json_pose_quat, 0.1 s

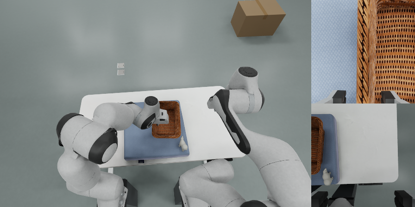R 310 -396 338, 0 0 -100, -1 -100 0, 77. L 372 -20 75, 0 0 -100, -7 -100 0, 41. Camera -126 -34 1127, 53 -1 -85, -5 -100 -2
{"right": {"position": [0.310, -0.396, 0.338], "rotation": [0.001, 1.000, -0.003, -0.002], "gripper": 0.077}, "left": {"position": [0.372, -0.020, 0.075], "rotation": [0.000, -0.999, 0.037, 0.002], "gripper": 0.041}}

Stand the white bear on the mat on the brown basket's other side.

{"right": {"rotation": [0.001, 1.000, -0.002, -0.003], "gripper": 0.078}, "left": {"position": [0.369, -0.024, 0.102], "rotation": [0.000, -0.999, 0.036, 0.002], "gripper": 0.078}}
